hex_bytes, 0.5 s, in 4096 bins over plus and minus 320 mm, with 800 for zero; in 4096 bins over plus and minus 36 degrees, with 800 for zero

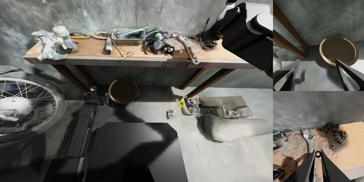R 347 184 435, 15 60 78, 98 0 -19, 16. L -258 501 260, -10 51 86, 98 17 1, 99. Base. Camera 267, 2 87 50, 100 -3 0

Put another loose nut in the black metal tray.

86949A7E694B6906D2FF4800800800800800800030800800800
